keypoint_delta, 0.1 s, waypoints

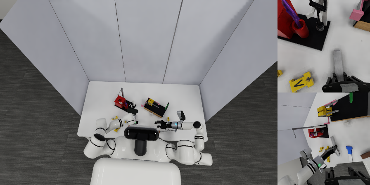R 155 1251 392, -79 57 21, 48 80 -37, 46. L -47 1440 478, 5 96 28, 99 0 -17, 22. Camera 1458, 0 88 48, 100 0 0

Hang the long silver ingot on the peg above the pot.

R502502500500501499495494502 L500500501487500500510500495
